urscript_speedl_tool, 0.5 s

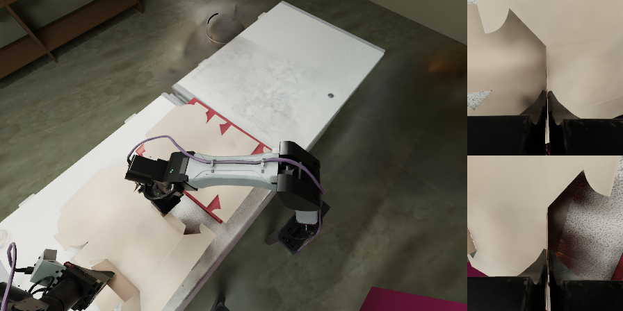R -209 665 128, -50 86 -14, 54 43 73, 2. L -333 668 -37, 3 88 48, 55 -41 72, 2. Camera 777, 0 91 42, 100 0 0

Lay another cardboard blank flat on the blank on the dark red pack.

speedl(in_tool([0.009, -0.013, -0.025, 0.00, 0.00, -0.02]), a=5) # right
rq_move(255) # right
speedl(in_tool([0.007, 0.012, -0.025, 0.00, 0.00, 0.01]), a=5) # left
rq_move(255) # left
